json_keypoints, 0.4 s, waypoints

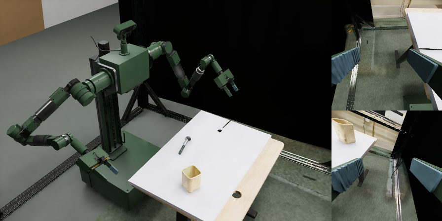R 497 -594 161, 92 2 -39, 15 -94 30, 86. L 595 515 119, 70 -1 -71, -1 -100 0, 86. Base. Head 0 23. Camera 1358 -1323 1285, -49 67 -56, 81 59 0
{"right": {"points": [386.8, -596.3, 207.6, 489.4, -543.8, 145.2, 505.1, -643.6, 176.7]}, "left": {"points": [510.6, 516.0, 204.2, 594.0, 462.1, 118.5, 595.4, 568.0, 118.7]}, "base": [0.0, 0.0, 0.000], "head": [0.000, 0.394]}

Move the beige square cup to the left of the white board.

{"right": {"points": [386.8, -596.5, 208.0, 489.3, -543.8, 145.4, 505.2, -643.5, 176.9]}, "left": {"points": [510.7, 516.0, 204.5, 594.0, 462.0, 118.7, 595.4, 567.9, 118.9]}, "base": [15.1, 13.3, 0.000]}
